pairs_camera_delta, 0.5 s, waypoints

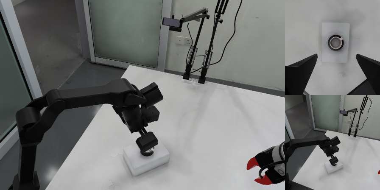R -8 153 838, 18 67 72, 47 59 -66, 86. Camera 809, 3 -76 -65

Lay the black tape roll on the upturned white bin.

position x=-2 y=-3 z=-5 rotation rx=-0.2 ry=+0.0 rz=+0.0
